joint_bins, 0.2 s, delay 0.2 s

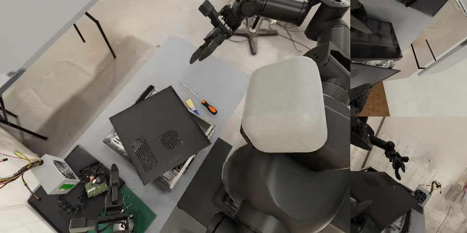R joints -24 -76 25 -96 -92 54 59, 387 -231 340, 10 97 -20, 50 -23 -84, 92. L joints 22 38 27 -108 104 53 -1, 425 284 206, 71 -61 -35, -1 -51 86, 92. Camera 179 203 985, 20 -29 -93, -82 -57 0

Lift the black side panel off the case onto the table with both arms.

128 128 128 128 128 128 128 255 166 110 117 119 127 93 89 255
